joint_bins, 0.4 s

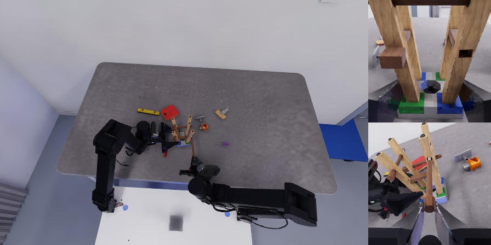R joints 78 66 22 13 57 52, 198 -72 129, 91 28 -31, 14 -91 -40, 12. L joints -19 126 46 64 60 15, 344 16 44, 14 -98 -13, -99 -14 1, 61. Camera -108 -41 973, 50 3 -86, 5 -100 0

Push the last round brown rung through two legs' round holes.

119 134 129 140 120 120 0 128 128 128 129 128 127 58
